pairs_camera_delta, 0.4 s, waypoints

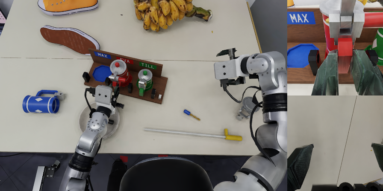R 263 -94 622, -29 -7 95, -17 -98 -12, 81. L -103 -39 669, 25 -80 55, 97 23 -10, 14. Camera 678, 0 -39 -92

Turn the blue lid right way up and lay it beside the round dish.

R: position x=+71 y=+57 z=+11 rotation rx=-5.2 ry=+15.4 rz=-23.3 grip=+1 | L: position x=+0 y=+1 z=+0 rotation rx=-0.1 ry=+0.1 rz=+0.2 grip=-14
